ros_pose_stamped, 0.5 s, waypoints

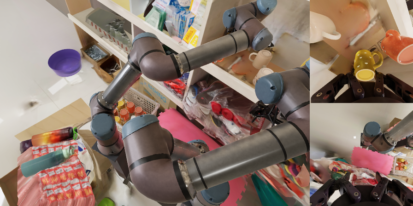R 253 -344 1077, 0 0 -100, -1 100 0, 88. L 739 -83 1065, 42 26 -87, -54 84 0, 62. Camera -248 -144 1723, 49 28 -82, 49 -87 0
right_pose: {position: {x: 0.2534, y: -0.3439, z: 1.0770}, orientation: {x: 0.005, y: -1.000, z: -0.002, w: 0.001}}
right_gripper: {position: 0.0876}
left_pose: {position: {x: 0.7386, y: -0.0834, z: 1.0651}, orientation: {x: -0.270, y: 0.929, z: 0.071, w: 0.245}}
left_gripper: {position: 0.0616}

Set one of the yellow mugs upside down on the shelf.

right_pose: {position: {x: 0.2537, y: -0.3440, z: 1.0773}, orientation: {x: 0.004, y: -1.000, z: -0.001, w: 0.001}}
left_pose: {position: {x: 0.7386, y: -0.0816, z: 1.0579}, orientation: {x: -0.283, y: 0.924, z: 0.077, w: 0.246}}
left_gripper: {position: 0.0206}
